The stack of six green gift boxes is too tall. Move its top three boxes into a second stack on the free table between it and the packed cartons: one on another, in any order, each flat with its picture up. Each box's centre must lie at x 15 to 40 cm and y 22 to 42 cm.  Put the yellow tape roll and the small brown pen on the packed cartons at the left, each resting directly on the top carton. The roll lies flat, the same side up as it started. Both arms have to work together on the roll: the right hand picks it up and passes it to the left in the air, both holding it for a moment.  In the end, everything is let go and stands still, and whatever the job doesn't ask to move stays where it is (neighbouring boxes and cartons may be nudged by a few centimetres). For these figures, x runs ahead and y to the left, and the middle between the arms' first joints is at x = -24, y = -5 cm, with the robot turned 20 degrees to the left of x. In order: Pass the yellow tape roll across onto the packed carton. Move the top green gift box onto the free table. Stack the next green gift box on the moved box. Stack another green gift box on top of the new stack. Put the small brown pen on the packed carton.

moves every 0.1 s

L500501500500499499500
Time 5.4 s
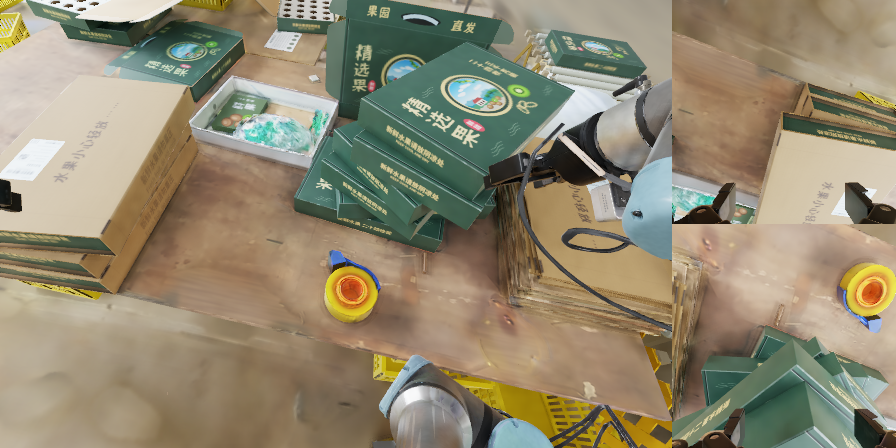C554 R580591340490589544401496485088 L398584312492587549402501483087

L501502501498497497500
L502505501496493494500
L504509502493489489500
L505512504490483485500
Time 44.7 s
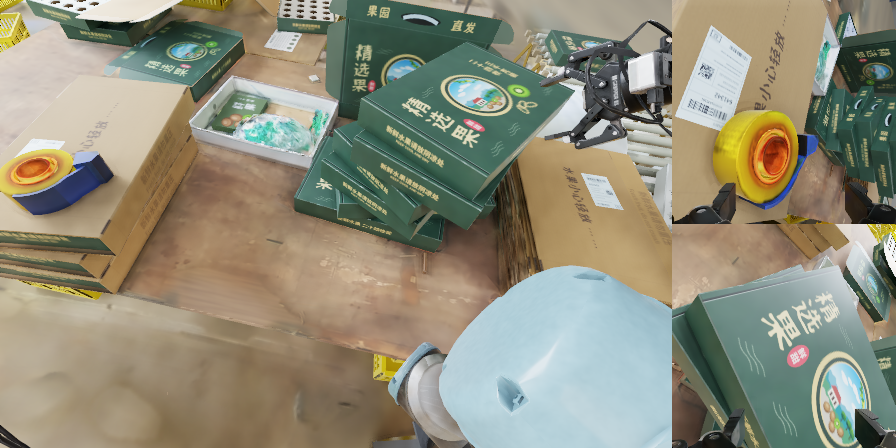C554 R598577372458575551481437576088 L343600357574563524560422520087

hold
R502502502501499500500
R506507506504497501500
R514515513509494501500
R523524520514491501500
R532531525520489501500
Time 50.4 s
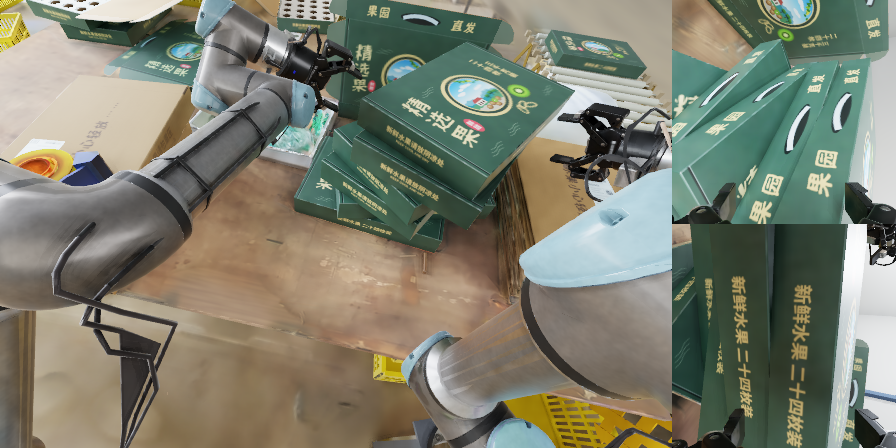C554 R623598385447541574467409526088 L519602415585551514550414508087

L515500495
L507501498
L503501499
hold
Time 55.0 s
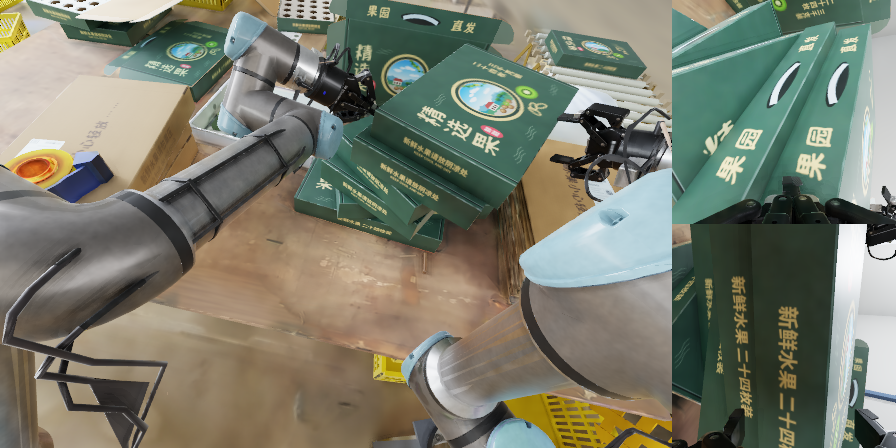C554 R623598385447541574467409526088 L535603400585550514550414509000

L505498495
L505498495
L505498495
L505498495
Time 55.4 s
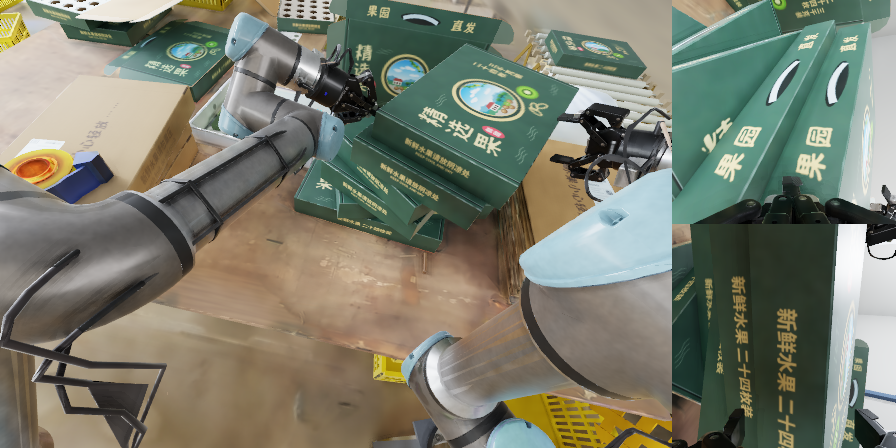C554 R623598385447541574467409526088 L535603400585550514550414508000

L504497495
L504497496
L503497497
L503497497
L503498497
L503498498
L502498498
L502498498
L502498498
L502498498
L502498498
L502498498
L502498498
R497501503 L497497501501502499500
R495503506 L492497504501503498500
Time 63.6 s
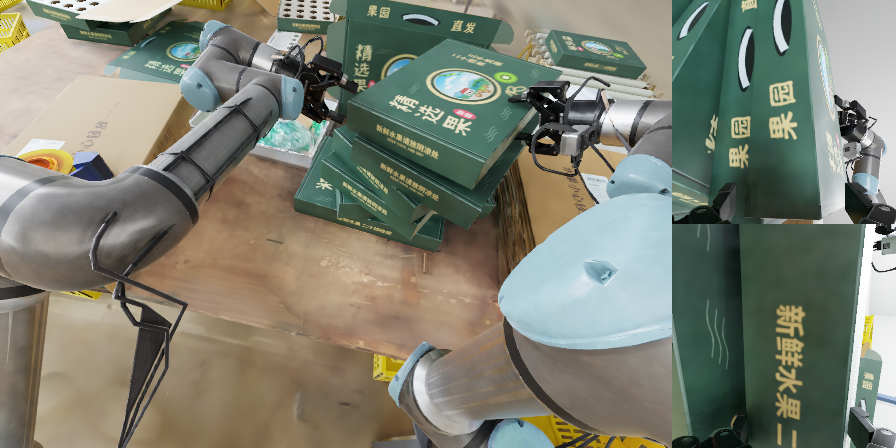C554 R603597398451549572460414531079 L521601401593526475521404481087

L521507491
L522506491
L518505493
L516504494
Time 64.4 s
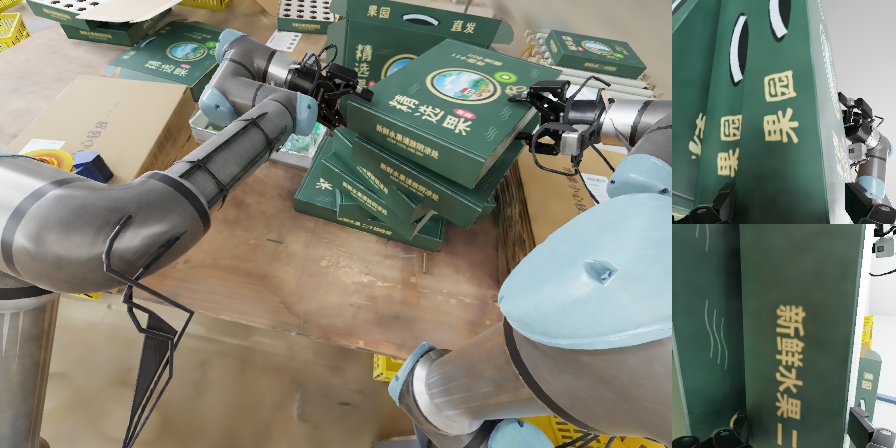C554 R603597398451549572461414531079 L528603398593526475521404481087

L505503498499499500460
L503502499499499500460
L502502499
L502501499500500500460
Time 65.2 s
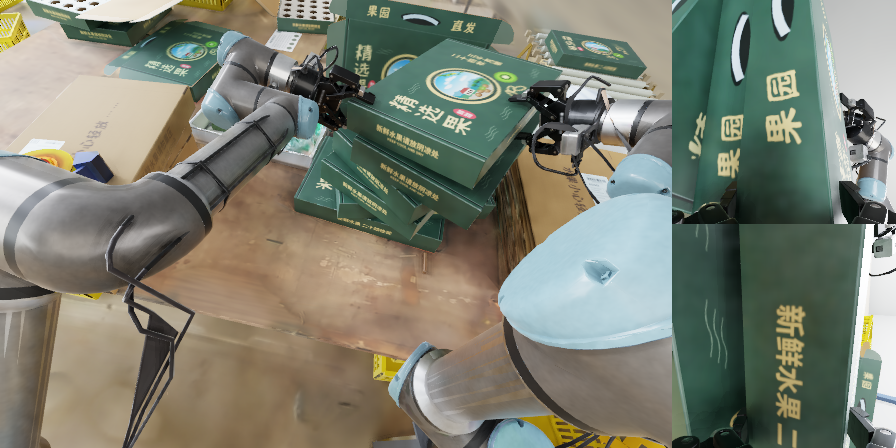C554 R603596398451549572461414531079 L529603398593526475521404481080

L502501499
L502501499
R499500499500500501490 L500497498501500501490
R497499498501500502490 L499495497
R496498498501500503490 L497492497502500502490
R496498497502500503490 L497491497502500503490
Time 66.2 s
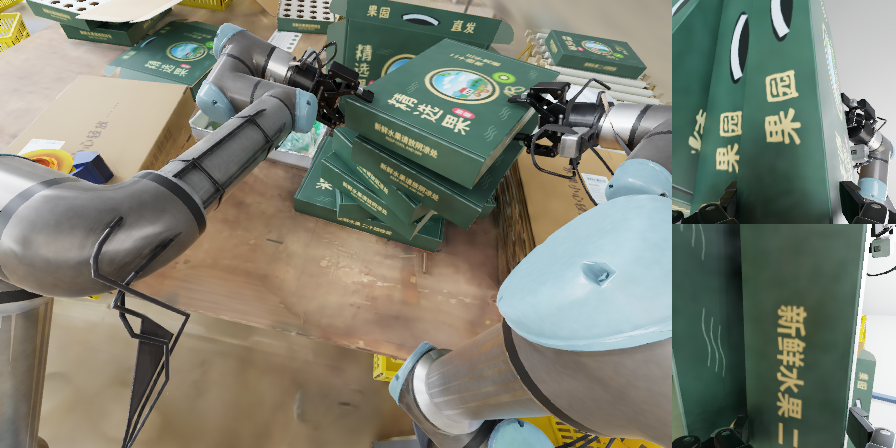C554 R602596397449546573464412530078 L527602397593529476524405480080

R495496498 L497489497503500502490
R495496498 L497489497503500502490
R496496498502500502490 L498490497
R496497498 L498490497
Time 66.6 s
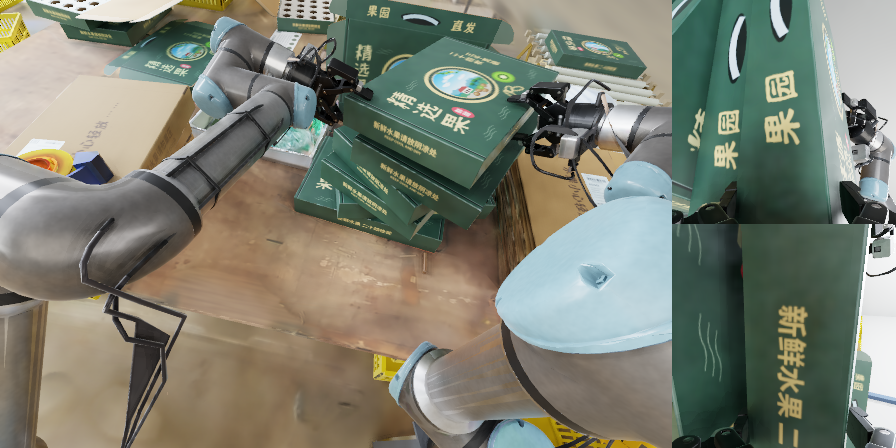C554 R601596396448544573465411529078 L526600396592531476526406479080

R496497498 L499490497
R497497498 L499491497
R497497499 L499491497502501501490
R497497499502500501490 L499491498
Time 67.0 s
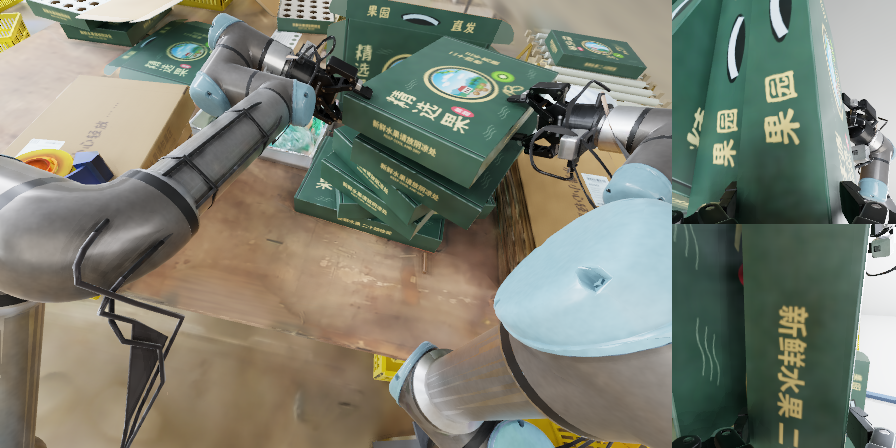C554 R600596396448544574466411529078 L526599396592532477527406479080

R497497499 L499491498
R497497499 L499491498
R497497499502500501490 L499491498
R497498498 L499491497502500501490
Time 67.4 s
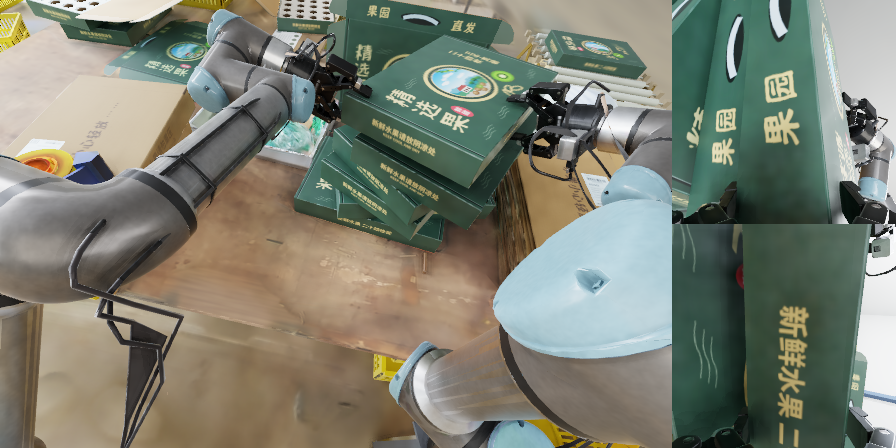C554 R600595396448542574466410528077 L525599396591533476528406478080

R497498498 L499491497
R497498498502500502490 L500491497
R497498499 L500491497
R498498499 L500492498
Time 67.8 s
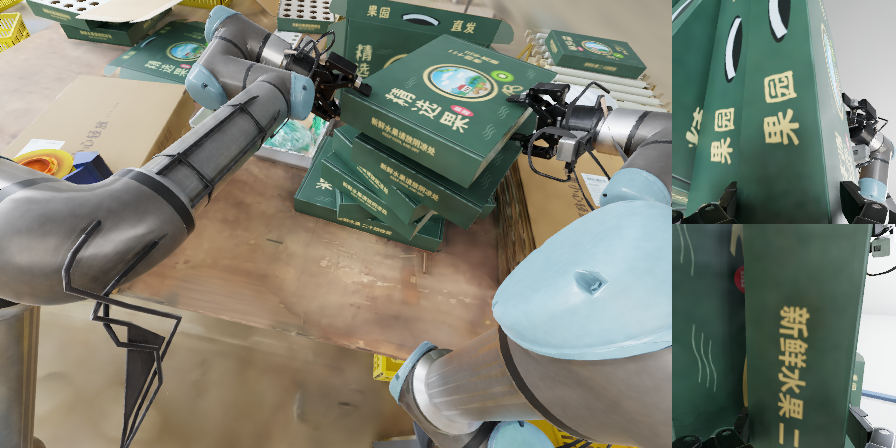C554 R599595396448541575467409527077 L525598396591534477529407477080

R498498499 L501493498
R498498499 L501494498
R499498499 L501494498
R499498500 L501494498
R499498500 L501494498
R499498500 L501494498
R499498500 L501494498
R499498500 L501494498
L501495498
L501495498
L501495499
L502495499
R494498498500498500490 L497494495
R490498496 L493494491502499500490
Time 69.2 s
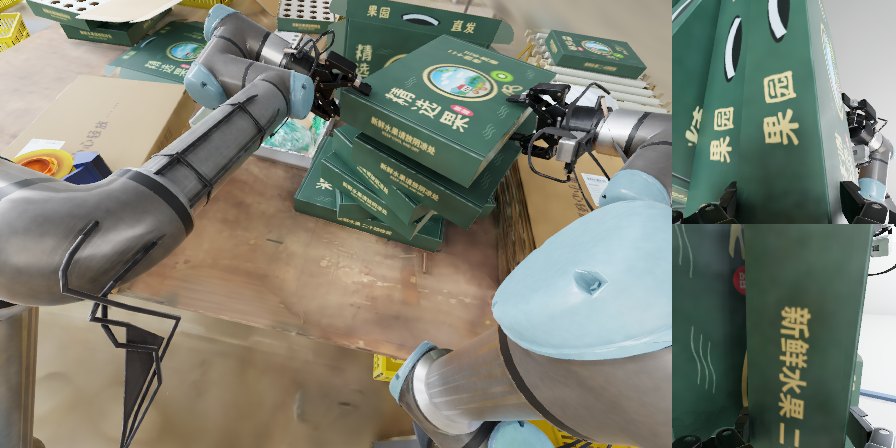C554 R599595395447541575468409527077 L525597396591534477529407477080

R485498494500497500490 L488494487
R484497494501497500490 L486494485502498500490
R482498493501497500490 L485494484502497500490
R481498493501496500490 L484494484501497499490
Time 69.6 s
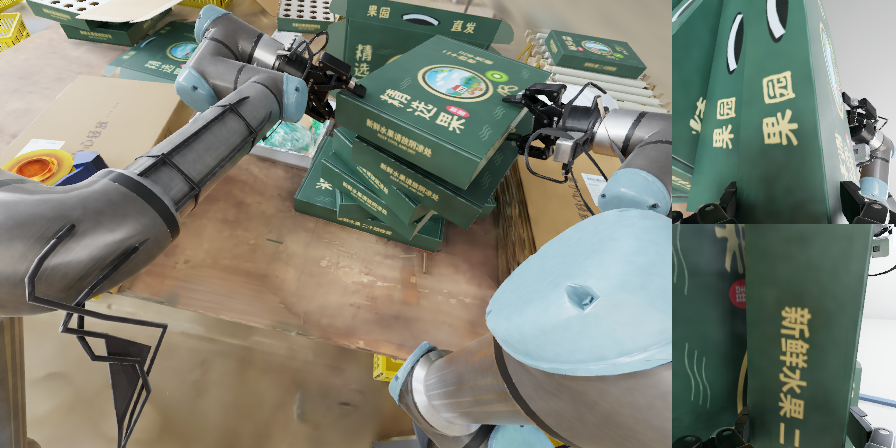C554 R596595394446541574467409526077 L522597393591534478530407477081

R480498493501496500490 L483494483501497499490
R479498493500496500490 L483494483501497499490
R479498492500496500490 L482494482501497499490
R479498492500496500490 L482493482501497500490
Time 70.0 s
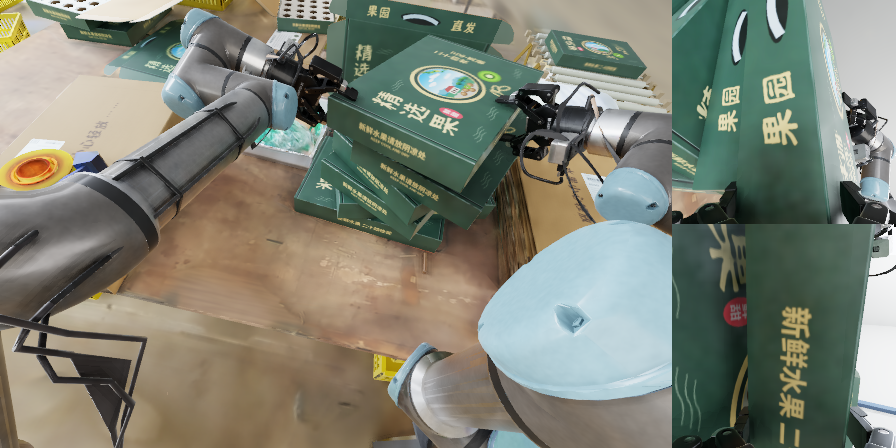C554 R591594392444541572466409525077 L517596389592534481530407478081

R479498492500496500490 L482493482501497500490
R481498493501497500490 L484494484501497500490
R481498493501497500490 L484494484501497500490
R481498493501497500490 L484494484501497499490
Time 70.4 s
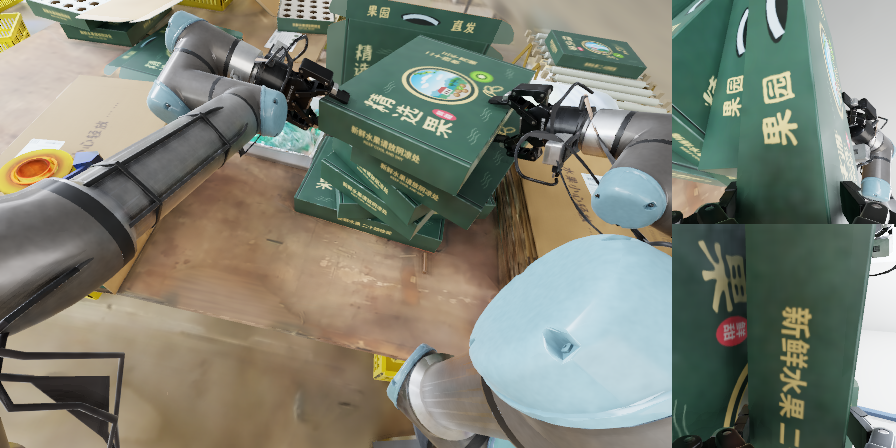C554 R587594391442541570466409524077 L513596385592535484531407479081

R480498492501496500490 L483494483501497499490
R479498492501496500490 L483494482501497499490
R479498492500496500490 L482494482501497500490
R478498492500496500490 L482494482501497500490
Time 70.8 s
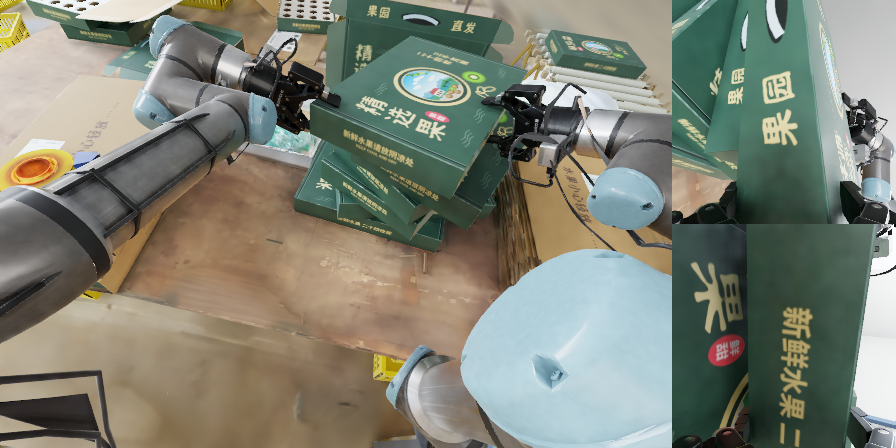C554 R583593389440540569465409523077 L508596382593534486531407480081

R478498492500496500490 L482494482501497500490
R479498492500496500490 L482494482501497500490
R483499494500497500490 L487495486
R483499494501497500490 L487495486501498499490
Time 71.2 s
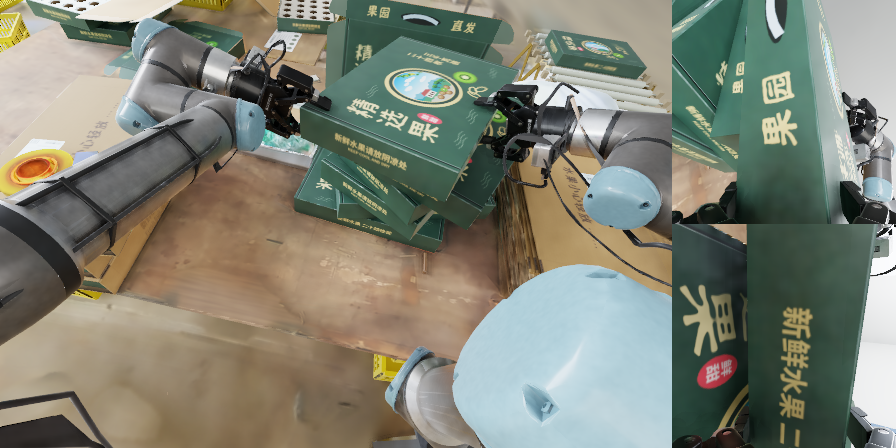C554 R578593387438541567465409522077 L504595378593535489532407481081

R483499494501497500490 L486495486502497499490
R481499493501497500490 L485495484502497499490
R480498492501496500490 L484495483501497500490
R479498492500496500490 L483494482501497500490
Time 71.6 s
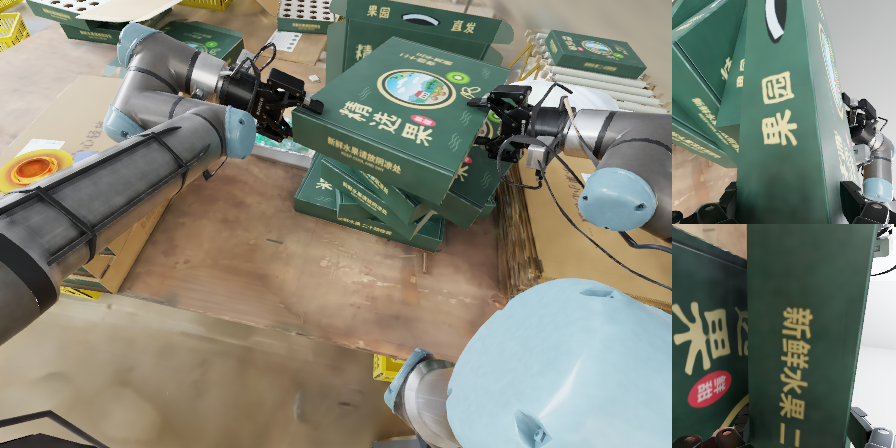C554 R574593386436540566464409521077 L501595375593535491532407481081

R478498492500496500490 L483494482501497500490
R478498492500496500490 L482494482501497500490
R478498492500496500490 L482495482501497500490
R483499494 L487496486
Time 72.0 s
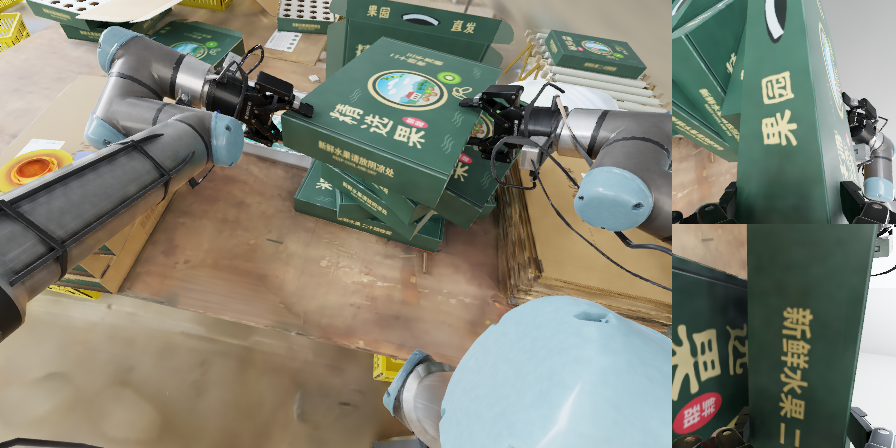C554 R569592384434540564464409520077 L496594371594535494533407482081

R483499494 L487496486501497499490
R483499493501497500490 L487496486501497499490
R481499493501497500490 L485496485501497499490
R479499492501496500490 L484495483501497500490
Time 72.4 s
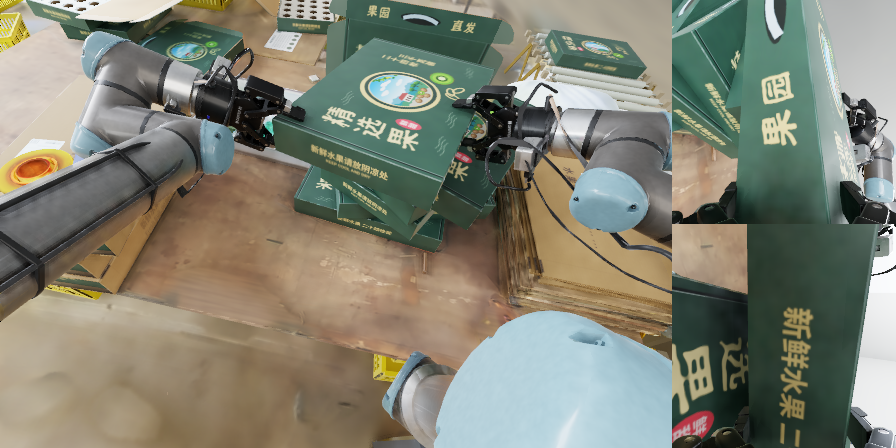C554 R566592383433540562463409519077 L493594368594535496533407483081

R478498492501496500490 L483495483501497500490
R478498492500496500490 L482494482501497500490
R478498492500496500490 L482495482501497500490
R478498492500496500490 L482495482501497500490
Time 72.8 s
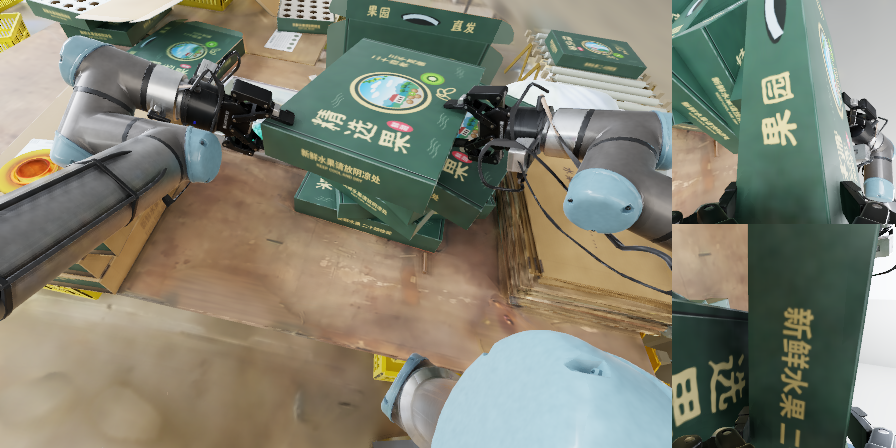C554 R561592381431540560463409518077 L488593364594535499534407484081

R483499493500497500490 L487496486
R483499493500497500490 L487496486501498500490
R482499493500497500490 L486496486501497500490
R480499493501497500490 L485496485501497500490
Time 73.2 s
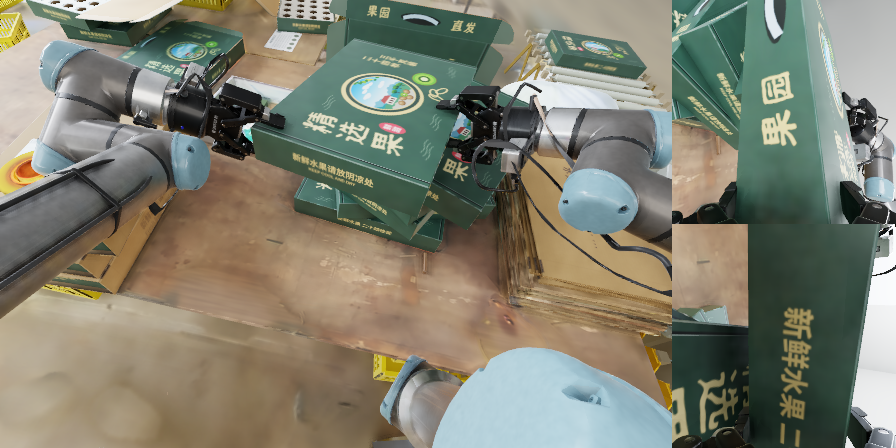C554 R557591380430540559462409517077 L485593361594535501535407485081

R479499492501496500490 L484496484501497500490
R478499492501496500490 L483496483501497500490
R477498492501496500490 L483495482501497499490
R477498492501496500490 L482495482501497499490
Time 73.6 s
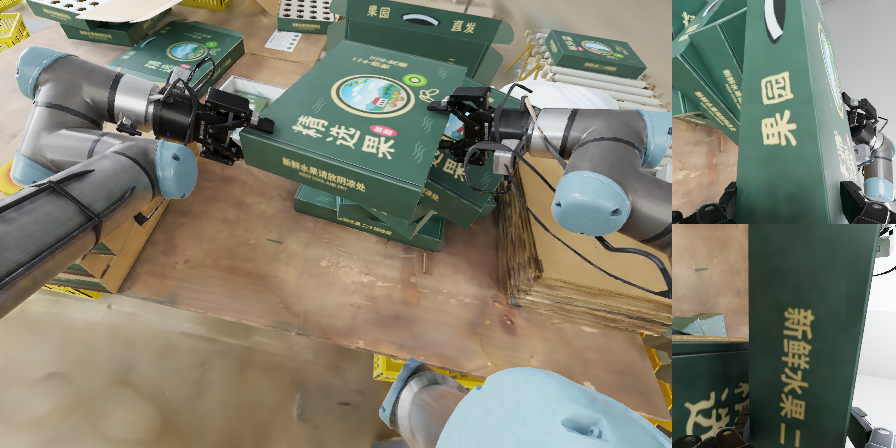C554 R552591378428540557462409516077 L480593357594535503535407486081

R477498492500496500490 L482495482501496499490
R482498494500497500490 L487495486501497499490
R482498494500497500490 L487495486
R482499493500497500490 L487496485501498500490
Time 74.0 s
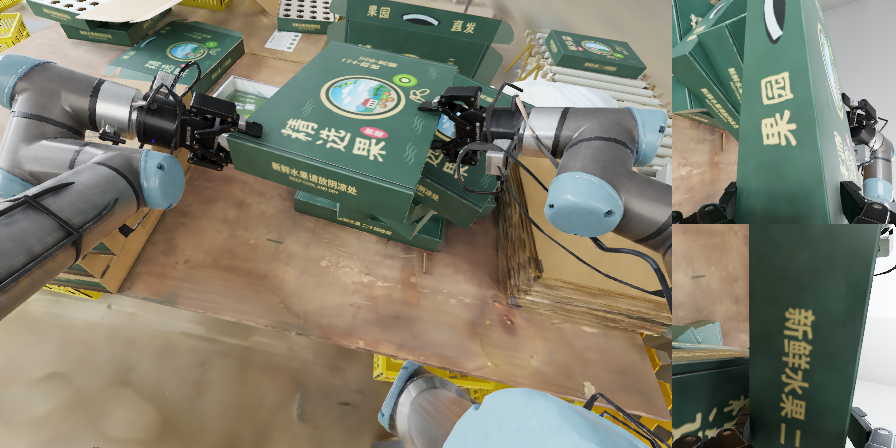C554 R548591376427540555461409515077 L477592354594535506535407487081

R480499493500497500490 L485496484501497500490
R479499492500496500490 L484496483501497500490
R478499492500496500490 L483496482501497500490
R477499491500496500490 L483495482502497500490
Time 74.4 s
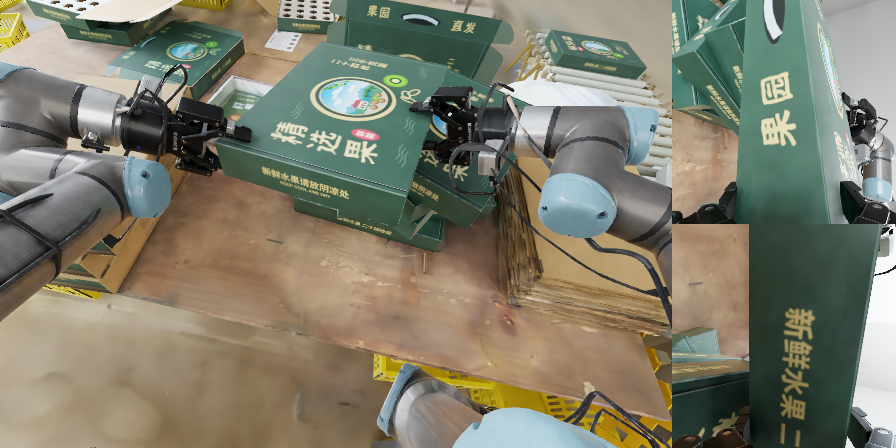C554 R543590375425540553461409514077 L473592350593535509536407488081

R477499491501496500490 L483495482502497500490
R477499491501496500490 L482496482502497500490
R482499493501497500490 L487496486
R482499493501497500490 L487496486501497500490
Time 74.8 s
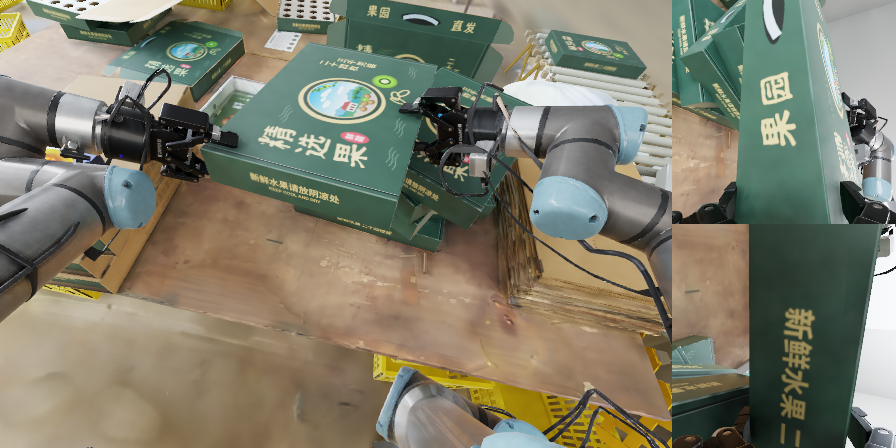C554 R538590373424540551461409513077 L468592346593535511536408488081

R482499493500497500490 L487496486
R480499493500496500490 L485496485501497500490
R478498492500496500490 L484496483501497500490
R477499492500496500490 L483496483501497500490
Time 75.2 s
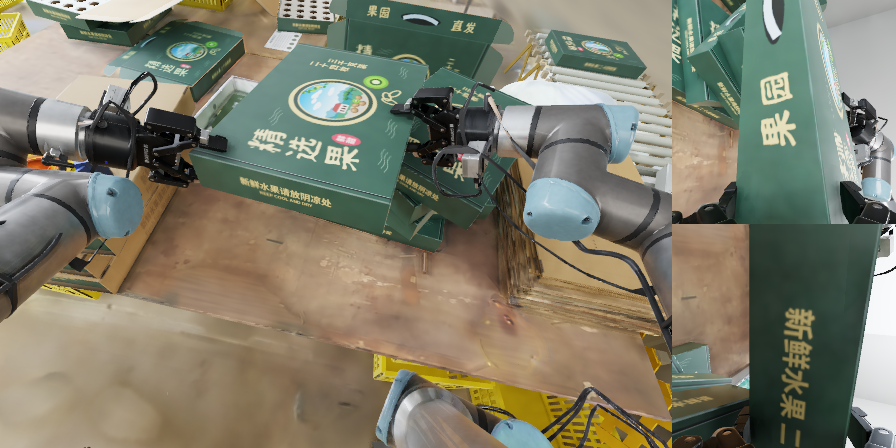C554 R534590372422540549460409512077 L465591343593535514537408489081

R476498492500496500490 L483496482501497500490
R476498492501496500490 L482496482501497500490
R476498491501496500490 L482496482501497500490
R482499493501497500490 L487496486
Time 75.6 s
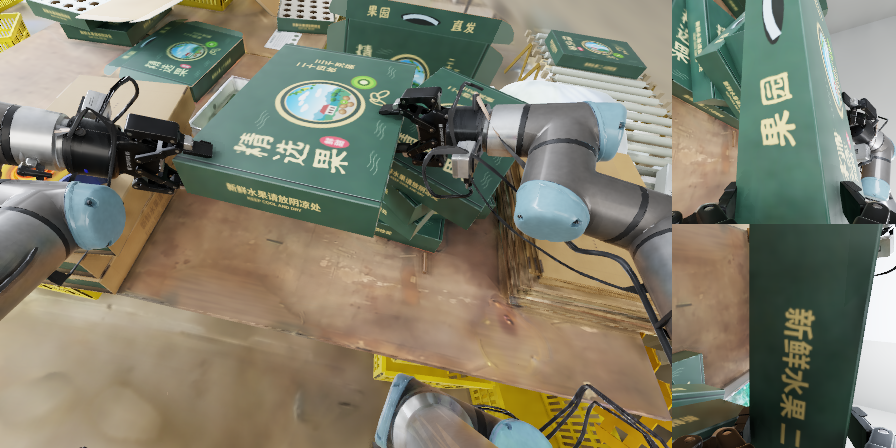C554 R528590370421540546460409511077 L460591339592535517537408490081

R482499493500497500490 L487497486501497499490
R481500493500497500490 L487497486501497499490
R479500492500496500490 L485497484501497499490
R478500492500496500490 L484497483501497500490
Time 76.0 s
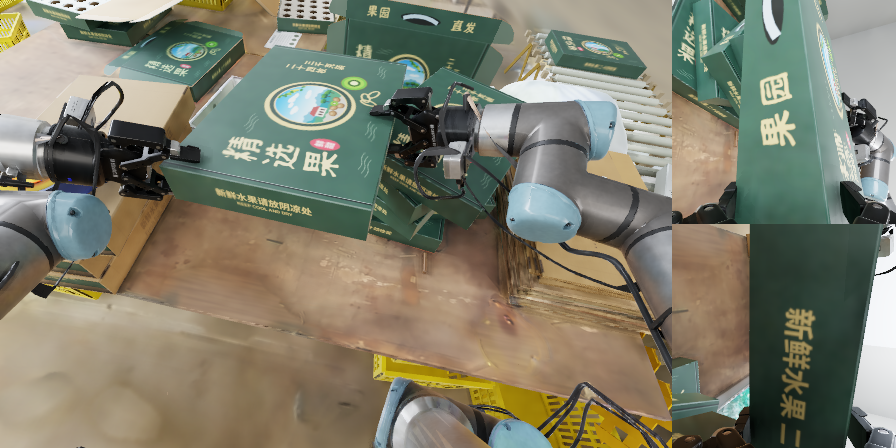C554 R525589369420540545460409510077 L457591337592535519537408491081

R477500492500496500490 L483497483501497500490
R476500492500496500490 L483498482501497500490
R476501492500496500490 L482498482501497500490
R476501492500496500490 L482498482501496500490
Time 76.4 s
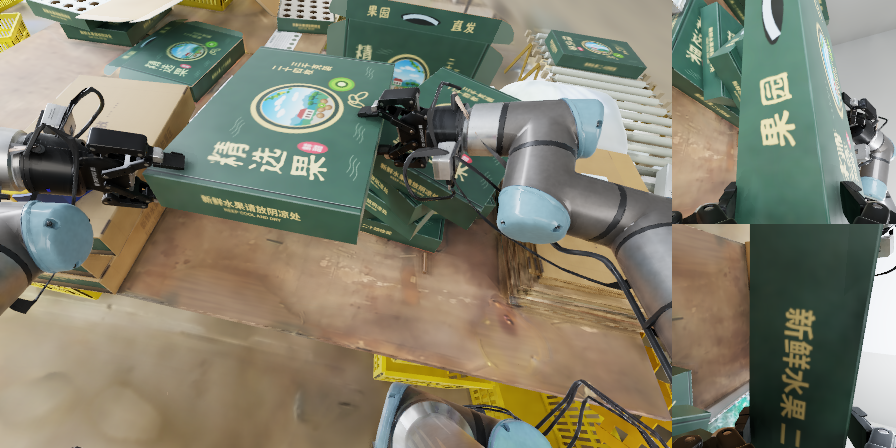C554 R519589367418540542459409508077 L452590332591535522537408492081

R481501493500497500490 L487498486
R481503493500497500490 L487500487
R481504493500497500490 L487501487501498500490
R479506493501497500490 L485503486501498500490
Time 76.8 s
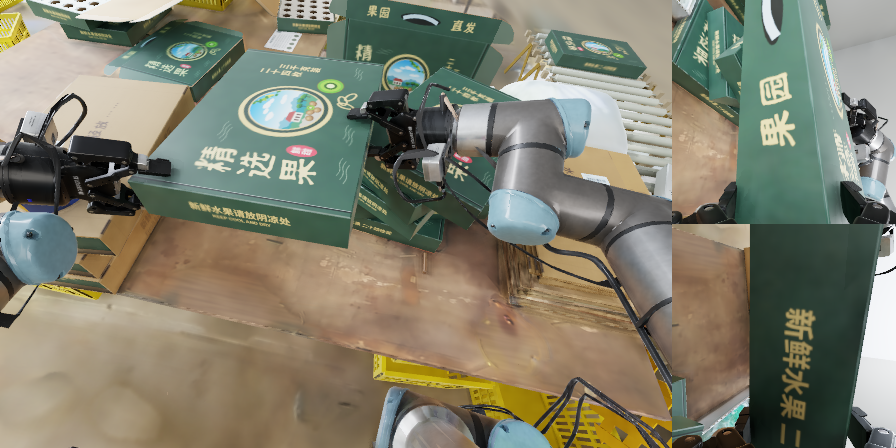C554 R514589365418540540459409508077 L449591329590535524538408493081

R478507493501496500490 L484504485501497500490
R477507492501496501490 L483505484501497500490
R476507492500496500490 L483505484501497500490
R476508492500496500490 L483505484500497499490
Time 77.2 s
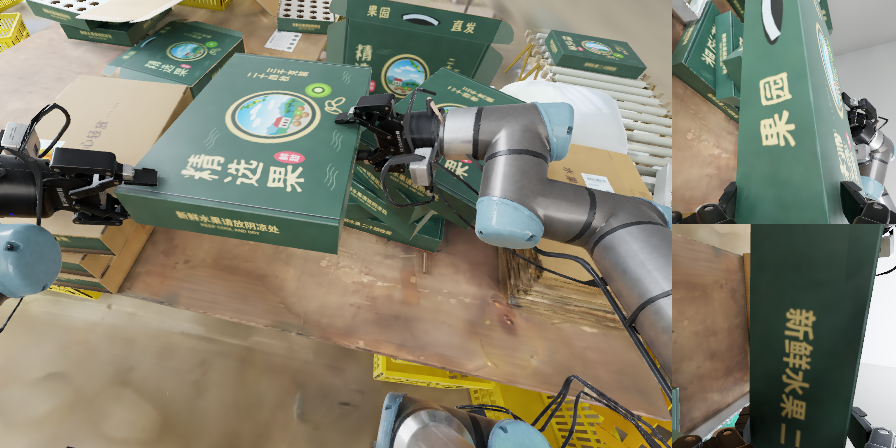C554 R509591363416540538459409506077 L445592326590535527538408494081

R476507492500496500490 L483505484500497499490
R477510493500497500490 L483507485500497500490
R478511493500497500490 L484509486
R479513493500497500490 L485511487501497500490
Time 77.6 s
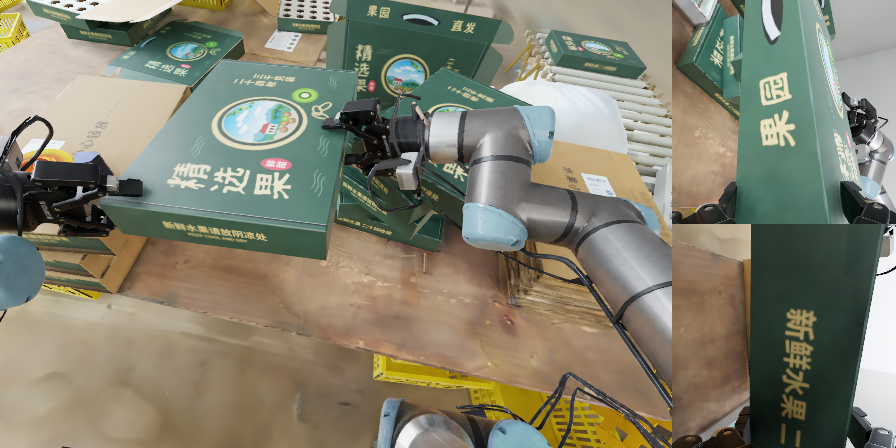C554 R504593362415540536459409505076 L441594323589535529538408495081

R479515494500497500490 L485512487
R480516494500497500490 L485513488
R480516494 L485513488501498500490
R480516494500497501490 L485513488
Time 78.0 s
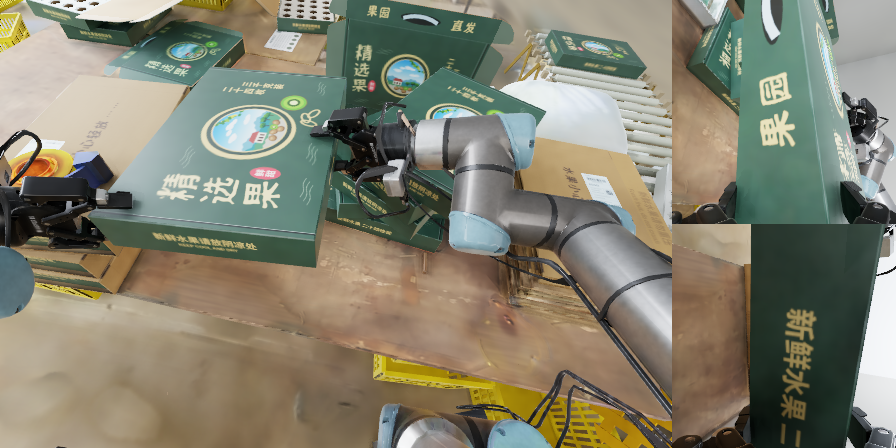C554 R499596361415540533459409504076 L436598320588535531538408496081

R480516494 L485513488501498500490
R481517494 L486514489
R483519495500498500490 L487516490501498500490
R484520495 L488517492
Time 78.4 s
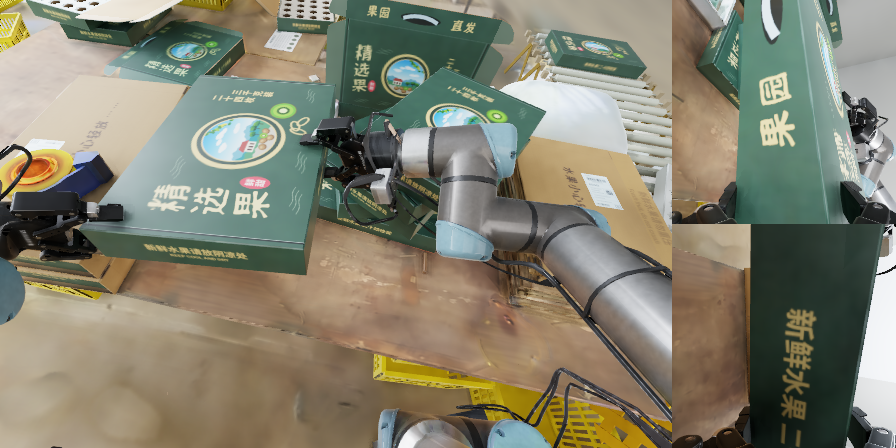C554 R495600359414540532459409504076 L433601317588535532538408497081

R485521496500498500490 L489518492
R485521496 L489519493501498500490
R486522496 L490519493
R486522496500498500490 L490519493
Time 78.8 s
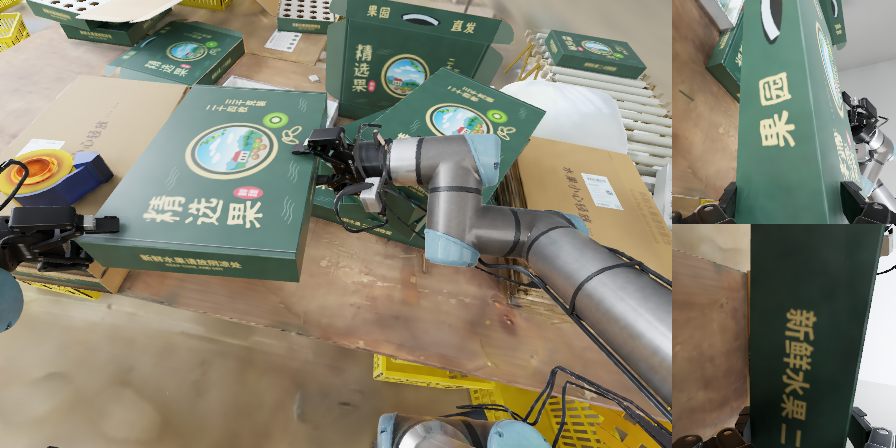C554 R491605359414540531459409503076 L430606315587536533539408497081

R486522496 L490519494
R487522496 L490520495
R488523496 L491520495
R488523497 L491521496501499499490
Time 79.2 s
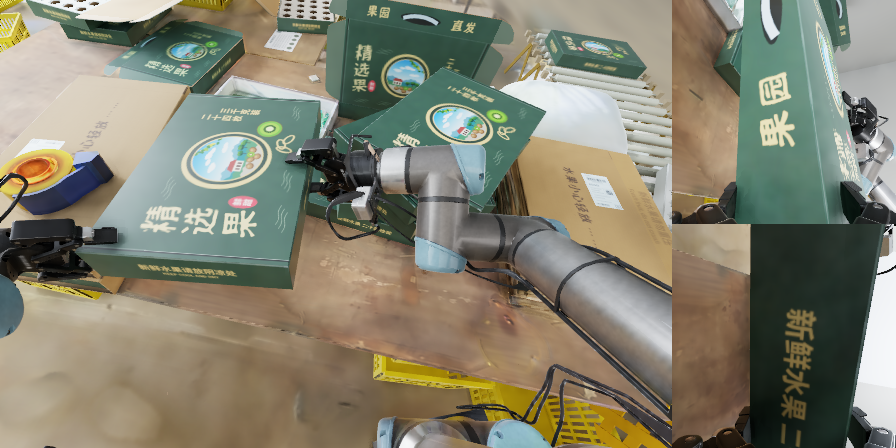C554 R488610358413540530459409503076 L427611314587536534539408498081

R489524497 L492521496
R489524497500499500490 L492521497
R490524497 L492521497
R490524497 L493521497
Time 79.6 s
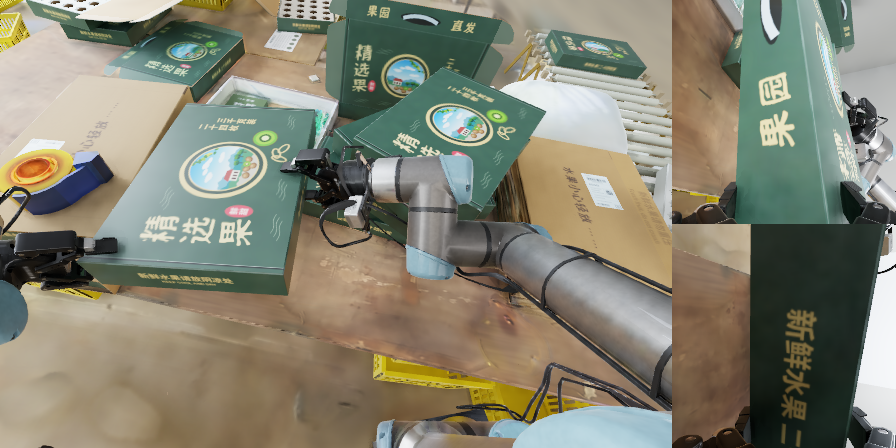C554 R486616358413540530459409503076 L425617313587535535538408498081

R490524497 L493521497
R492519498 L495516498
R492519498 L495516498
R492519497500499500490 L494516498
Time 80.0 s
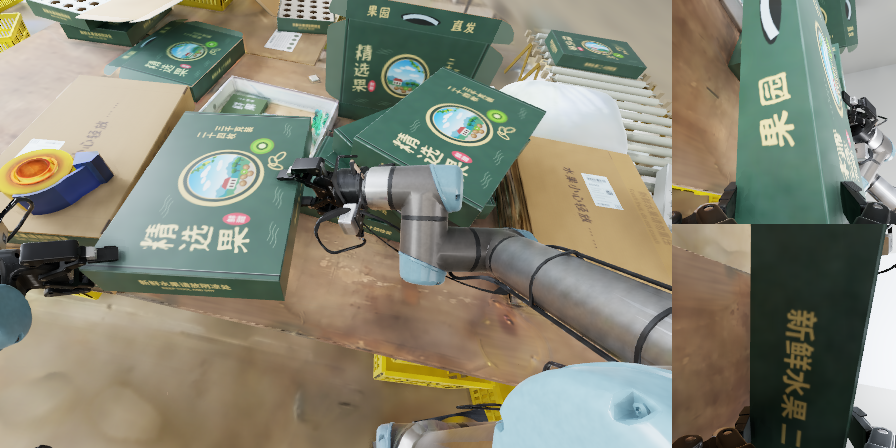C554 R484620357413540529459409502076 L424622313587535535538408498081

R491521497 L494518498501499500490
R491523497 L493520498
R491524497 L493521497
R490524497 L493521497
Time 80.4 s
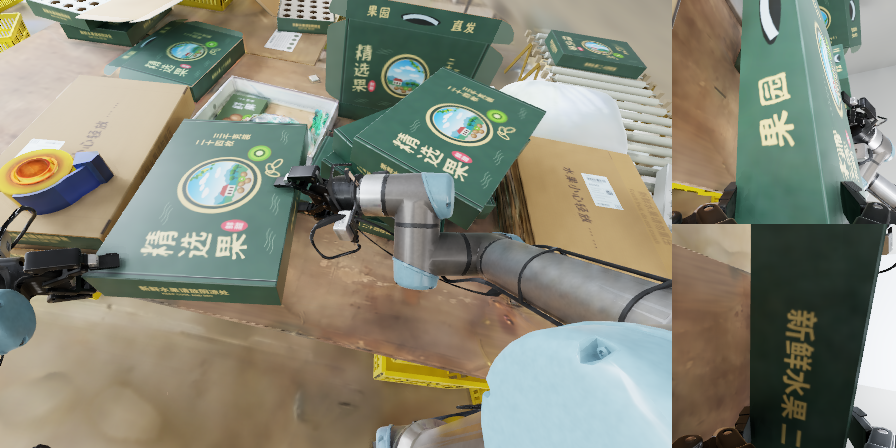C554 R482625357413540529459409502076 L422627312587535536538408498081

R490524497501499500490 L493522497
R490524497 L493522498
R492519497 L495516498
R492519497 L494516498
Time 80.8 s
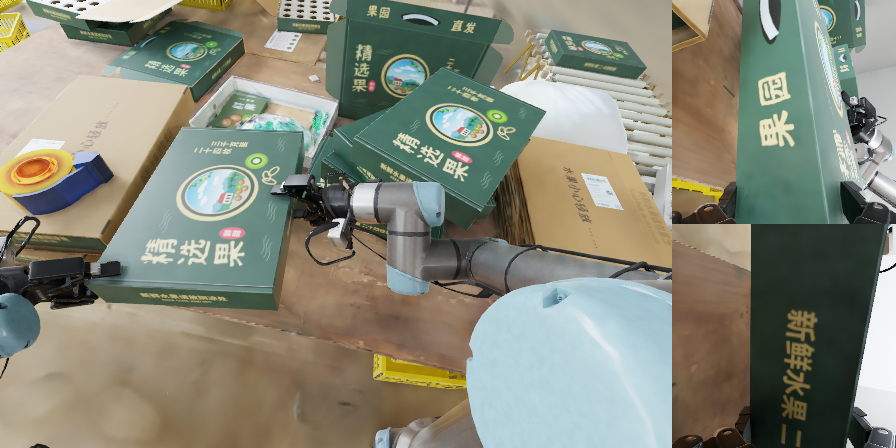C554 R480630357413540529459409502076 L420631311587535536538408498081

R492519497 L494516498
R492521497500499500490 L494518498
R491523497 L493520498
R491524497 L493521498
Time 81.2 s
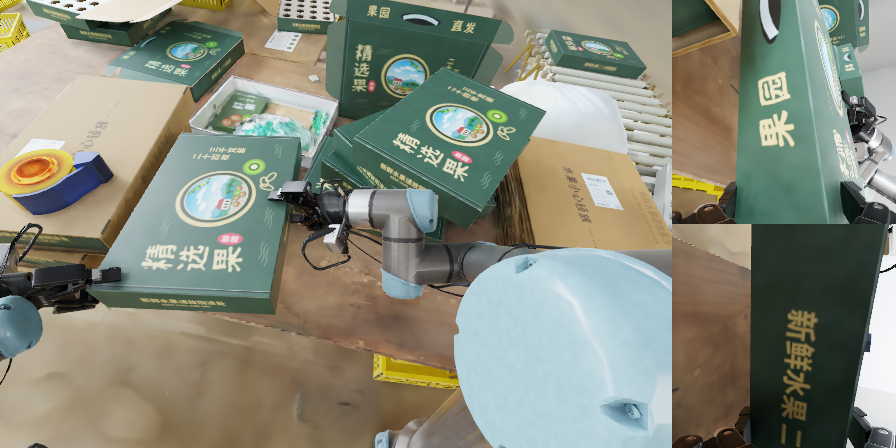C554 R478635357413539529459409502076 L418636311587535536538408498081

R491524496 L493522498501499500490
R490524496 L493522498
R490524496500498500490 L493522498
R492519497 L494516498
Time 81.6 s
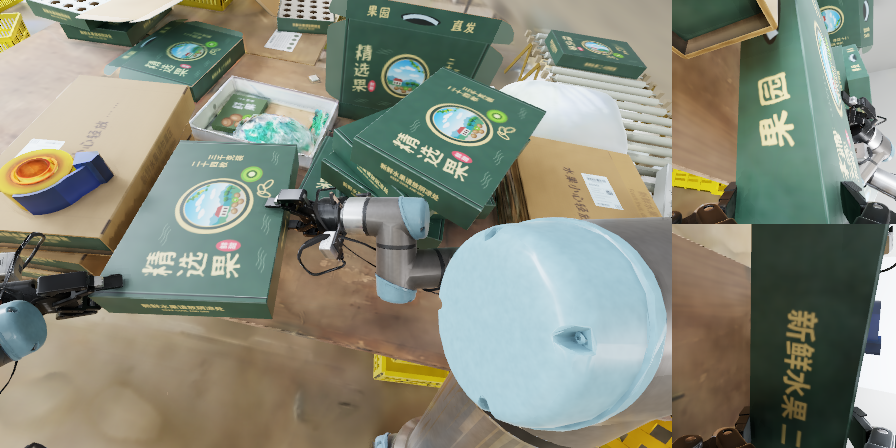C554 R476641356413540528459409502076 L417642310586535536538408499081

R492519497 L494517499
R492519497 L494517499
R492520497 L494519499
R492522497 L494520499
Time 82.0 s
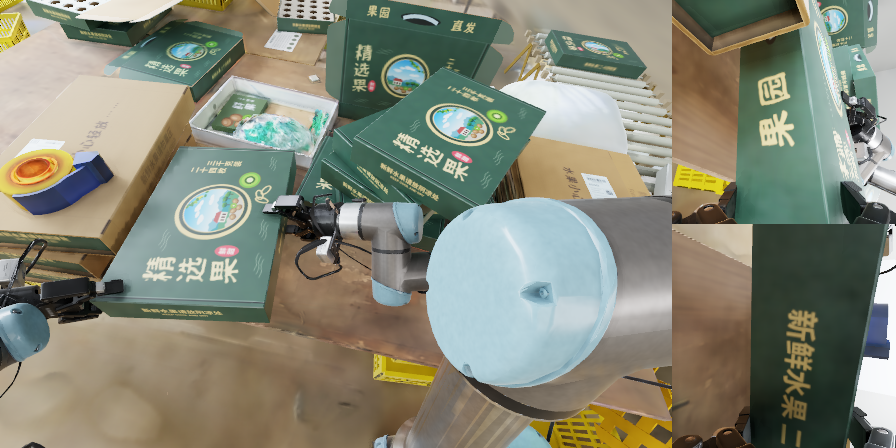C554 R475646356412540527459409501076 L415646310586535537538408499081

R492523498 L494521499
R491524498 L494522499
R491524498 L494522499
R491524498 L494522498501499500490
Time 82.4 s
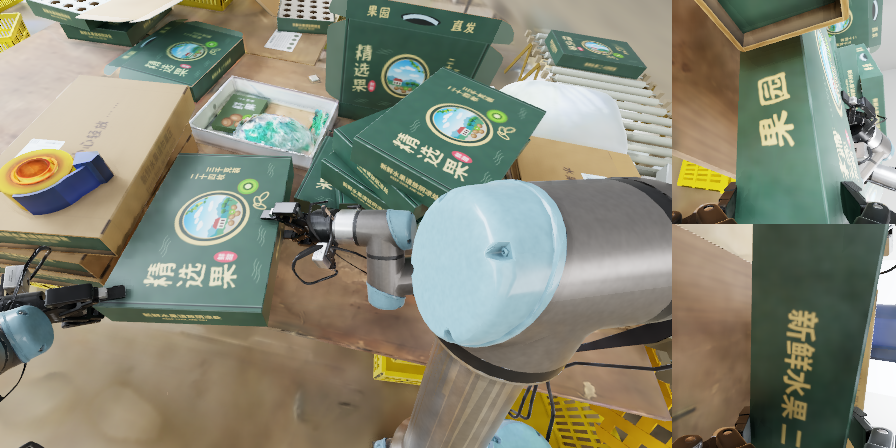C554 R473651356412540527459409501076 L413652310586535537538408499081

R493519498 L496517499
R494519498 L497517500
R495519499 L497518501
R496521499 L498520501
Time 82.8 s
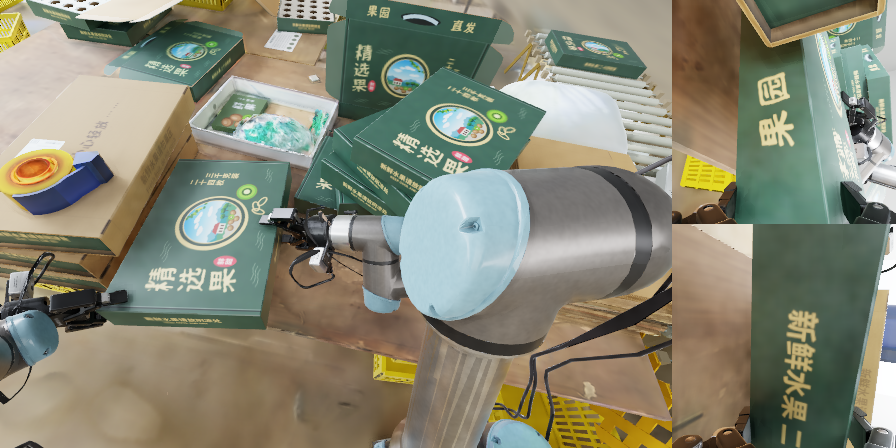C554 R472656356412540527459409501076 L412657309586535537538408499082

R496523499 L498521502
R496524500 L498522502
R495524500 L498523502
R495525500 L498523502
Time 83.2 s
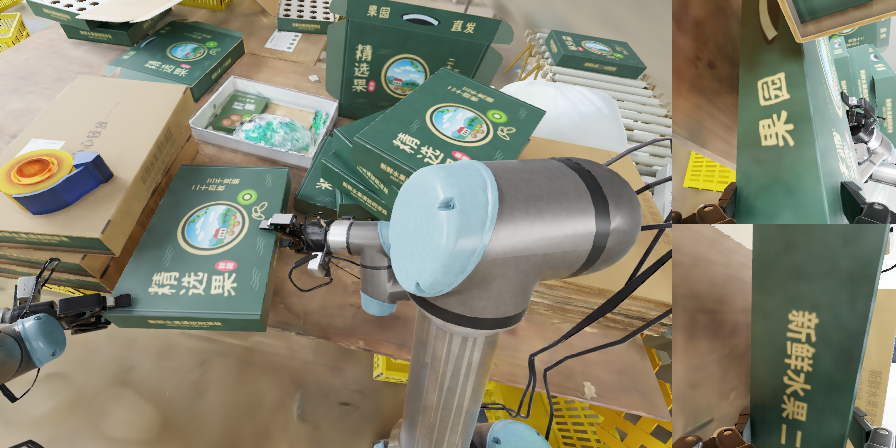C554 R471661356412540527459409501076 L412662310586535537538408499082

R495524500 L498523502
R496519499 L498518501
R497518499 L499517502
R498517499 L500515502
